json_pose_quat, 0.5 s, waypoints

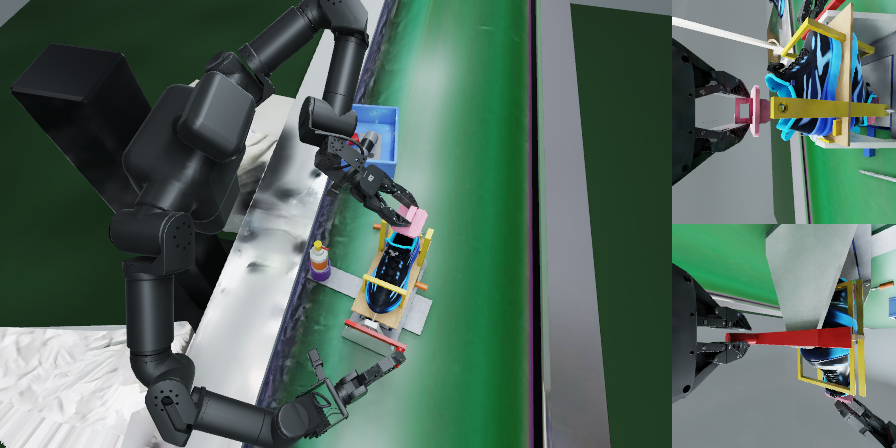R 530 -250 174, 72 69 0, -1 0 100, 20. L 485 38 366, 86 -18 -47, 21 98 1, 46. Camera 441 -513 1197, -13 50 -86, 97 24 -1
{"right": {"position": [0.530, -0.250, 0.174], "rotation": [0.279, 0.274, 0.650, 0.652], "gripper": 0.020}, "left": {"position": [0.485, 0.038, 0.366], "rotation": [0.510, 0.094, 0.853, -0.052], "gripper": 0.046}}

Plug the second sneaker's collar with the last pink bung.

{"right": {"rotation": [0.279, 0.276, 0.650, 0.651], "gripper": 0.000}, "left": {"position": [0.487, 0.038, 0.344], "rotation": [0.521, 0.073, 0.848, -0.072], "gripper": 0.000}}
